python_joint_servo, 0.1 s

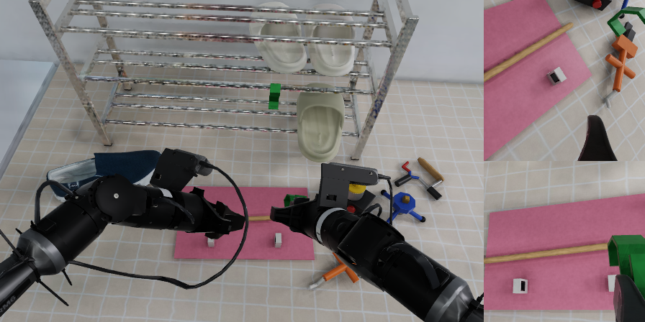R joints 43 84 -64 -24 38 59, 319 -66 198, 61 24 -76, 8 -97 -24, 21. L joints -25 79 -60 -44 45 24, 287 57 209, 29 -67 -69, -50 -72 48, 40. Camera 10 11 764, 58 5 -81, 8 -100 0
right.servo_j([0.756, 1.467, -1.111, -0.423, 0.664, 1.027])
right.gripper.move(0.021)
left.servo_j([-0.435, 1.382, -1.046, -0.763, 0.788, 0.427])
left.gripper.move(0.040)

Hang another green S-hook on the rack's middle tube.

right.servo_j([0.667, 1.444, -1.155, -0.147, 0.675, 1.138])
right.gripper.move(0.000)
left.servo_j([-0.517, 1.360, -1.068, -0.559, 0.688, 0.623])
